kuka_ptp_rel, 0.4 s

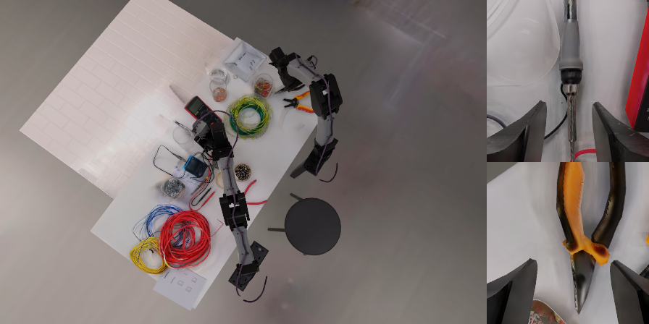R joints -26 114 82 -57 29 95, 316 -520 51, -20 -44 -88, -86 50 -6, 58. L joints -43 142 114 -15 -35 -26, 503 -51 50, 82 1 -57, -1 -100 -3, 37. Camera 146 136 1351, 10 -15 -98, -83 -56 0

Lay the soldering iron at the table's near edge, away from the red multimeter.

R: PTP_REL {A1 0.02, A2 -0.04, A3 0.04, A4 0.06, A5 0.03, A6 -0.12}
R: GRIP(58.6)
L: PTP_REL {A1 -0.07, A2 -0.58, A3 -1.14, A4 0.77, A5 0.05, A6 0.04}
L: GRIP(35.7)
